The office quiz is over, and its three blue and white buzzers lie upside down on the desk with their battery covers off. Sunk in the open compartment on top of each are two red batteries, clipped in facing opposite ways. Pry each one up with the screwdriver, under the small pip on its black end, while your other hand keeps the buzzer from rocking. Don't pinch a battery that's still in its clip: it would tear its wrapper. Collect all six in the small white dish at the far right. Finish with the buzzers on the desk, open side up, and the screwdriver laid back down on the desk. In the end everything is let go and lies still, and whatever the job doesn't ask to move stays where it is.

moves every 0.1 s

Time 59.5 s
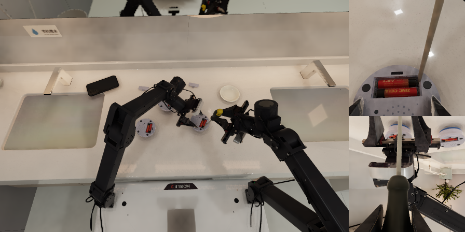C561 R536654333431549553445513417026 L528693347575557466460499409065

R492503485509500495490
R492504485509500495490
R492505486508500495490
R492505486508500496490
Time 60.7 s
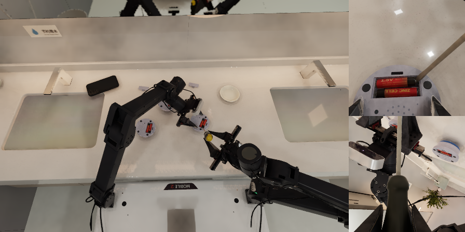C561 R528659317439536571452554431026 L528693347575557466459499409065

R493509487508499496490
R495502490505499498490
R496494492
R502481504493500504490
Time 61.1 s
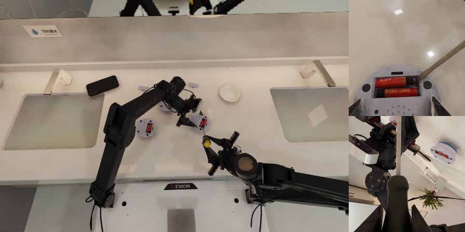C561 R527659314439534572454559433026 L528693347575557466459499409065

R508469515485500508490
R515469529481500511490
R518477538480499510490
R517486542480497510490
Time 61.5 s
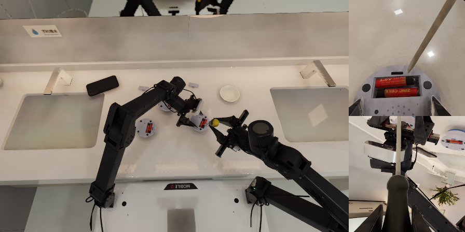C561 R534649327437544564445533423026 L528693347575557466459499409065

R515488543481496510490
R516491544482496510490
R517493546483497510490
R512500532488497507490
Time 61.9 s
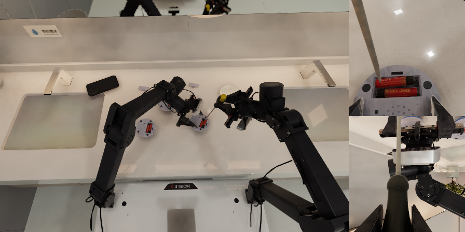C561 R540648346431551551443505418026 L528693347575557466459499409065

R506504518494497505490
R501502506498498502490
R500498503
R499496501
